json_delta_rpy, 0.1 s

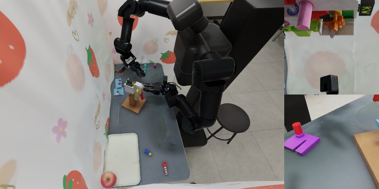R 245 -184 119, -59 52 -62, 40 -49 -78, 40. L 245 -34 153, 97 -26 -5, -26 -97 0, 20. Camera 323 575 956, -5 -56 -83, -100 10 0

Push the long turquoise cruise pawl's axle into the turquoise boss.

{"right": {"position": {"x": -2.1, "y": -6.8, "z": -2.4}, "rotation": {"roll": -2.1, "pitch": -2.5, "yaw": 2.2}}, "left": {"grip": 0.18}}
